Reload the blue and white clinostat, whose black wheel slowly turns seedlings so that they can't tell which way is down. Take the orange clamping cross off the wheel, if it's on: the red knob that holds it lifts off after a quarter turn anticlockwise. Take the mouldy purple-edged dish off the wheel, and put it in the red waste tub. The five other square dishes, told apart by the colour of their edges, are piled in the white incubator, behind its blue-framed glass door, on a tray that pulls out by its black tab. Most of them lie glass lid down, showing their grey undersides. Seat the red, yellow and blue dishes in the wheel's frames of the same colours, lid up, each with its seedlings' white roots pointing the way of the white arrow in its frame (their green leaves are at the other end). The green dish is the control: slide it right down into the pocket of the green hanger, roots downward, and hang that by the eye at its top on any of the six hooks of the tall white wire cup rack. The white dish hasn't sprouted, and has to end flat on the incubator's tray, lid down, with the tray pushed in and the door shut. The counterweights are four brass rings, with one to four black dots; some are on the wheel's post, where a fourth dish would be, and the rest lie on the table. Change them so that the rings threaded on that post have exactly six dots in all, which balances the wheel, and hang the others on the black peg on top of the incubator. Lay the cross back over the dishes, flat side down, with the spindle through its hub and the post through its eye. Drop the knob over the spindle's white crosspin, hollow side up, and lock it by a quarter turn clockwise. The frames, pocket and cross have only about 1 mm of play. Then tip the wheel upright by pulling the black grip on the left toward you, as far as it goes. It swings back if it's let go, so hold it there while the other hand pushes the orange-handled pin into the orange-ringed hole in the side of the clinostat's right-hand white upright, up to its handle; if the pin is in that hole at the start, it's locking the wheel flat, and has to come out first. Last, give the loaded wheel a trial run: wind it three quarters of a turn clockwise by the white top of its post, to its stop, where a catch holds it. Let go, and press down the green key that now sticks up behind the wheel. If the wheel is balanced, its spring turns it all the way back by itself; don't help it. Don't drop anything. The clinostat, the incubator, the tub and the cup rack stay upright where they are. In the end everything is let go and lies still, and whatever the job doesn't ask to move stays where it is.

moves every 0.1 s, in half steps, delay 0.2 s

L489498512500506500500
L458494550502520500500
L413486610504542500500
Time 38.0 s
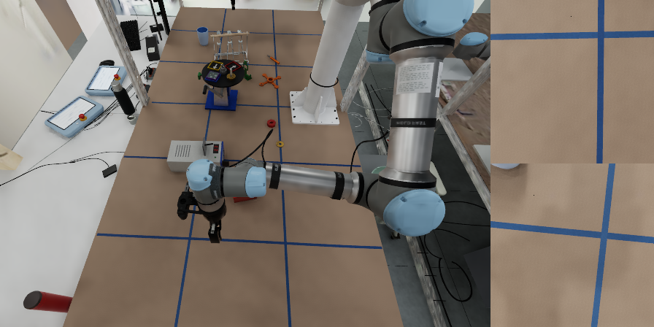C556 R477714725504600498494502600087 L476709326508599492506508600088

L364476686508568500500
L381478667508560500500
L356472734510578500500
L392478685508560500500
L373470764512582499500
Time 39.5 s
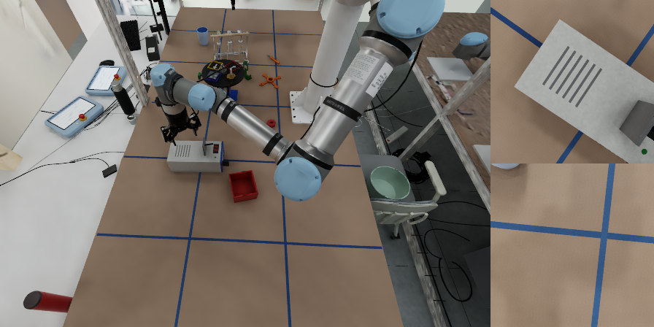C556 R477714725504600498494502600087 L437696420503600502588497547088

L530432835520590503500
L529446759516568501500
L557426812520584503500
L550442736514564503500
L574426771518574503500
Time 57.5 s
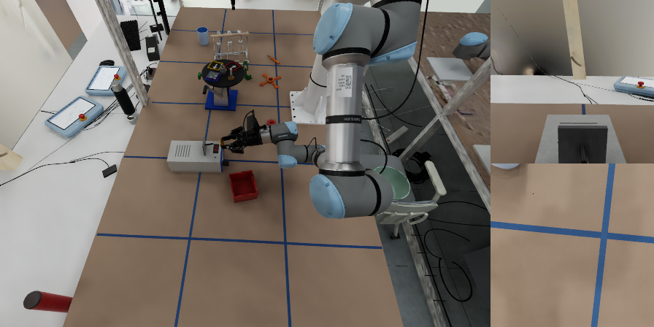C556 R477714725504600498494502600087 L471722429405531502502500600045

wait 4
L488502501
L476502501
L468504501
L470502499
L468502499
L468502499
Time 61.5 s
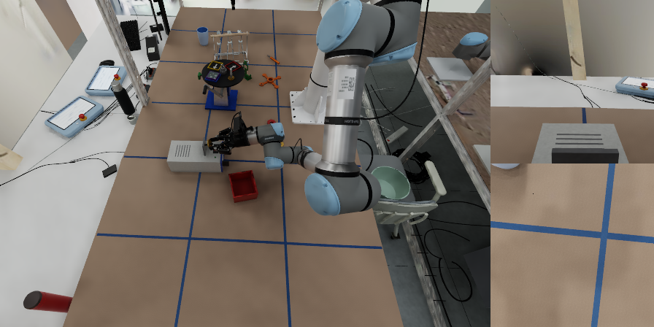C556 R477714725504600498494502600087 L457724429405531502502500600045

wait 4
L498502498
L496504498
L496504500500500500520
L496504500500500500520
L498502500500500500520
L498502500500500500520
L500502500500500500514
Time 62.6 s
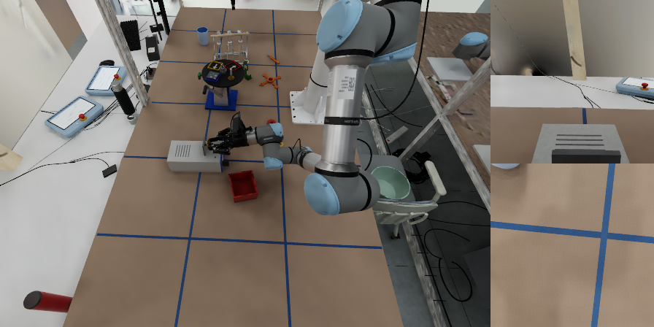C556 R477714725504600498494502600087 L456725429405531502502500600051

hold
hold
hold
hold
hold
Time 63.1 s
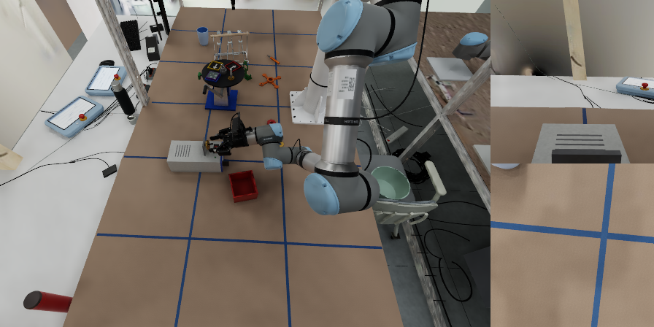C556 R477714725504600498494502600087 L456725429405531502502500600065

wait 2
L508498500
L516496499
L520492499
L524492499
L524492499
L522492499
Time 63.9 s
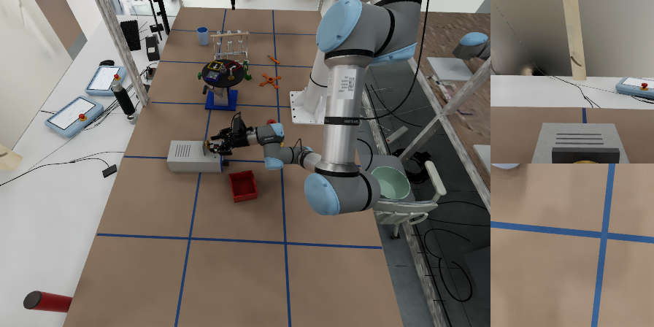C556 R477714725504600498494502600087 L458724429405531502502500600065

L518494499
L518494499
L516494499
L516494499
L514494499
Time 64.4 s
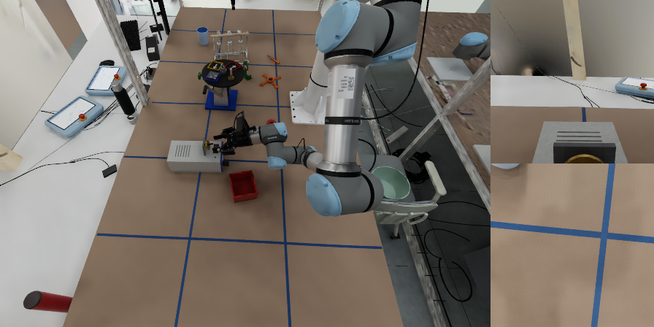C556 R477714725504600498494502600087 L461724429405531502502500600065

L512494499
L512496497
L510496498
L510496498
L510496500
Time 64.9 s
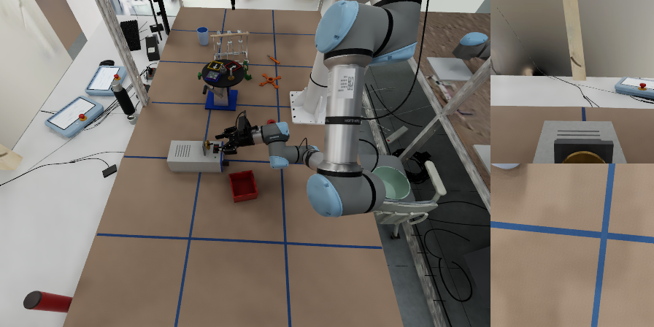C556 R477714725504600498494502600087 L463723429405531502502500600065

L508496500
L508498500
L508498500
L508498500
L508496500
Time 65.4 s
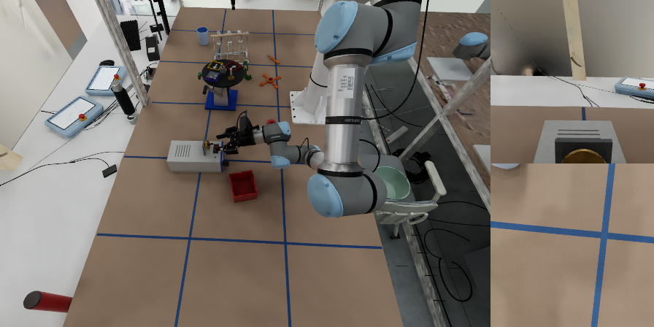C556 R477714725504600498494502600087 L464722429405531502502500600065

L508496500
L508496498
L508498498
L506498498
L504498498
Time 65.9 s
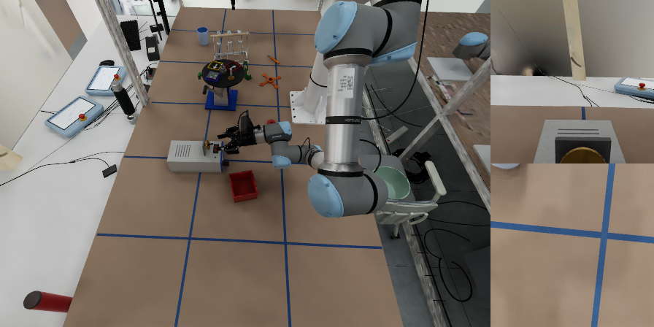C556 R477714725504600498494502600087 L465722429405531502502500600065

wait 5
L504508506496504496500
L519526521483510487500
L544552542465520471500
L577580561446532452500
L613602573429546437500
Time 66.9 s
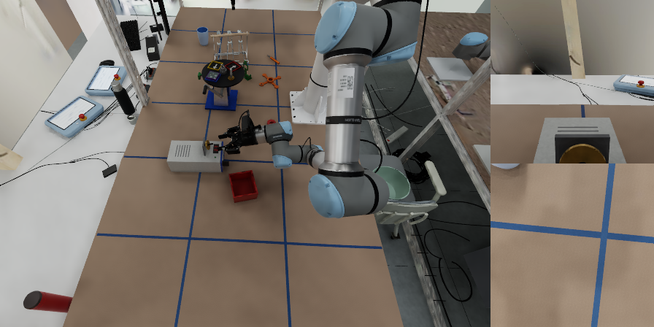C556 R477714725504600498494502600087 L467723430406534503504504600065

L651614576417558423500
L687614566410570414500
L712604553410576410500
L726584534418578409500
L721562519428574415500
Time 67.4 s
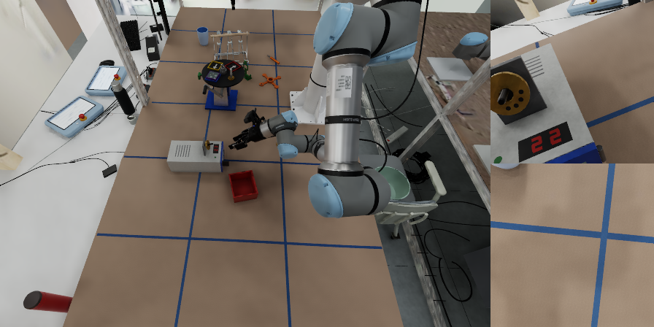C556 R477714725504600498494502600087 L487739441426567505538535586065

L696540506443564424500
L654522499459548442500
L602510496474532461500
L560504497485518479500
L532502499493510488500
